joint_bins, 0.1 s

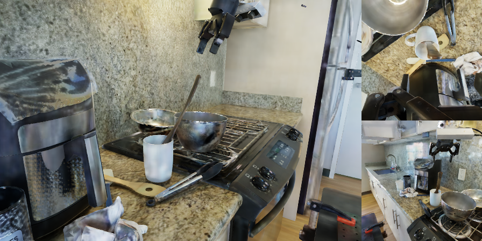R joints 11 -11 -27 -119 17 117 -76, 540 -96 375, 24 29 -93, -78 62 -1, 88. Camera 214 544 360, 52 -81 -25, -84 -54 1

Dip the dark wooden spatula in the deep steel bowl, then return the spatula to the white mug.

128 129 128 129 128 128 127 255
